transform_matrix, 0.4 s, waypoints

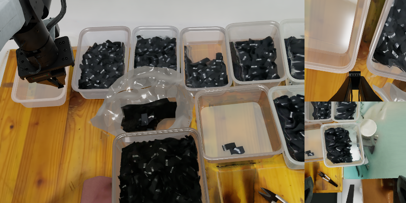R 276 -303 299, 46 3 -89, 3 -100 -1, 98. L 423 267 93, 8 0 -100, 30 -95 3, 11. Camera -3 -1 703, 52 10 -85, 6 -100 -8
right matrix: 0.889 0.033 0.456 0.276 0.024 -0.999 0.027 -0.303 0.457 -0.013 -0.889 0.299; gripper: 0.098
left matrix: 0.950 0.302 0.079 0.423 0.304 -0.953 -0.001 0.267 0.075 0.025 -0.997 0.093; gripper: 0.011

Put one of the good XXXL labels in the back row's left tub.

right matrix: 0.889 0.033 0.457 0.276 0.024 -0.999 0.027 -0.303 0.457 -0.013 -0.889 0.300
left matrix: 0.952 0.294 0.088 0.455 0.294 -0.956 0.015 0.315 0.089 0.011 -0.996 0.077; gripper: 0.005
